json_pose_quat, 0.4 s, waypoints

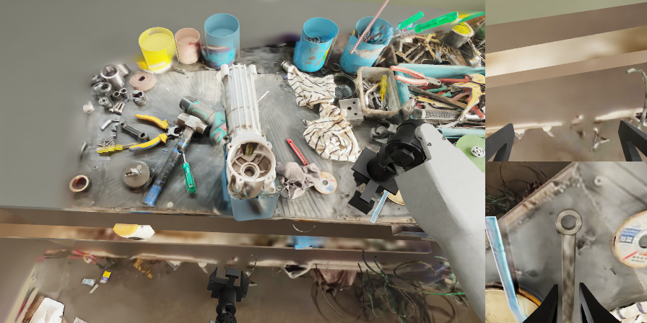R 794 -38 51, 1 -1 -100, 50 87 0, 18. L 595 279 -403, 77 6 -63, -3 -99 -13, 89. Base. Camera 508 231 686, 44 4 -90, 12 -99 1
{"right": {"position": [0.794, -0.038, 0.051], "rotation": [0.005, 0.257, 0.966, -0.001], "gripper": 0.018}, "left": {"position": [0.595, 0.279, -0.403], "rotation": [0.054, -0.902, 0.042, -0.427], "gripper": 0.089}, "base": [0.000, 0.000, 0.000]}

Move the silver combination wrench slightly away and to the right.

{"right": {"position": [0.794, -0.041, 0.023], "rotation": [-0.002, 0.214, 0.977, -0.008], "gripper": 0.000}}
